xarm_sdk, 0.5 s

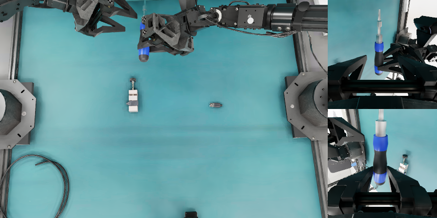R 135 35 161, -1 78 -63, 0 -63 -78, 25. L 187 81 198, 0 -84 -55, 1 -55 84, 63. Camera -153 -2 784, 20 -1 -98, -3 -100 0
right.set_servo_cartesian([134.8, 35.2, 161.1, -128.9, 0.0, 0.3])
right.set_gripper_position(337)
left.set_servo_cartesian([187.2, 80.9, 197.8, 123.4, 0.4, 0.5])
left.set_gripper_position(843)

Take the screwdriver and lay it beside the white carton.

right.set_servo_cartesian([159.2, -88.0, 160.8, -138.5, 0.9, -1.1])
right.set_gripper_position(0)
left.set_servo_cartesian([185.8, 136.6, 230.7, 123.8, 0.0, 0.5])
left.set_gripper_position(850)
